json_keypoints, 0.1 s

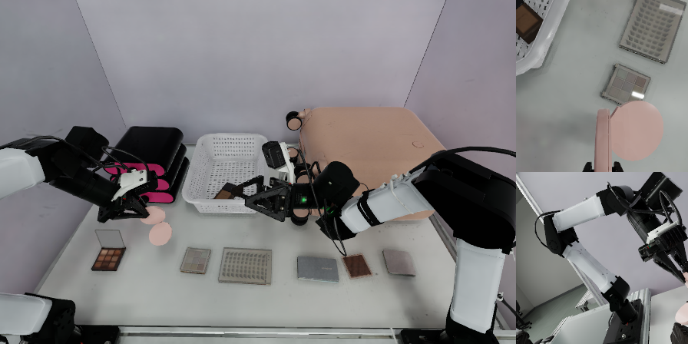R 196 33 294, -24 94 25, 79 34 -52, 91. L 236 277 193, 17 -54 -82, -95 -32 2, 8. Camera -166 0 682, 75 1 -67, 1 -100 0
{"right": {"points": [224.2, -79.6, 263.8, 152.1, 14.4, 322.5, 239.3, 51.8, 265.0]}, "left": {"points": [215.8, 342.5, 291.4, 222.8, 272.6, 193.1, 249.6, 281.6, 192.7]}}

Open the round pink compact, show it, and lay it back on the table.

{"right": {"points": [224.6, -79.0, 262.2, 153.0, 15.7, 320.5, 240.4, 52.3, 262.6]}, "left": {"points": [236.2, 345.8, 269.4, 221.8, 292.1, 162.6, 241.5, 295.0, 160.4]}}
